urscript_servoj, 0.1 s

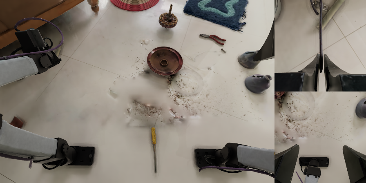R joints -11 86 110 -87 -6 -10, 276 -353 306, 47 1 -88, 1 -100 -1, 87. L joints 13 99 57 6 -20 -14, 429 464 87, 65 51 -56, 61 -79 -1, 8. Camera 42 23 580, 40 2 -91, 2 -100 -1
servoj([-0.1988, 1.4928, 1.9140, -1.5135, -0.1053, -0.1791]) # right
rq_move(0) # right
servoj([0.2322, 1.7365, 0.9906, 0.1036, -0.3559, -0.2425]) # left
rq_move(232) # left

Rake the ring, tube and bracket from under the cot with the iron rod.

servoj([0.1819, 1.6524, 0.8633, 0.3864, -0.4496, -0.1949]) # left
rq_move(255) # left
